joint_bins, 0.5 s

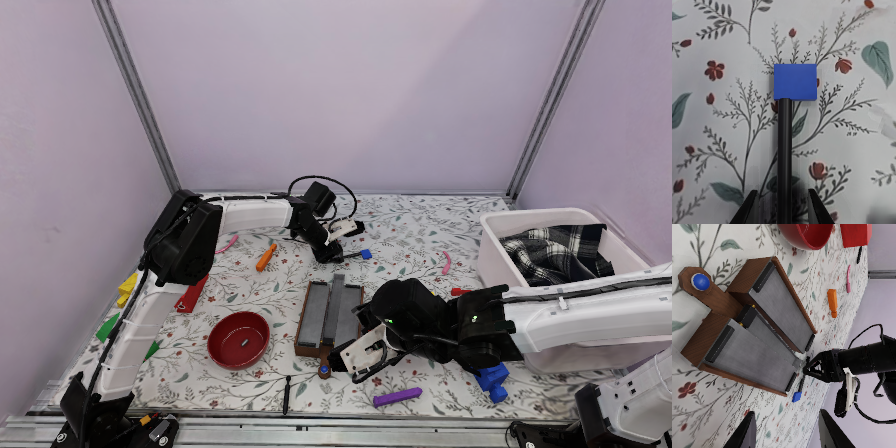R joints 75 87 51 -10 25 -67, 166 -32 132, 58 51 -64, 47 42 77, 42. L joints -36 141 113 -34 14 31, 442 19 20, 23 -47 -85, -94 -33 -7, 33. Camera -172 9 649, 77 2 -64, 2 -100 -1

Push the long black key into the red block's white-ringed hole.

128 128 128 128 128 128 117 128 128 129 128 128 128 86
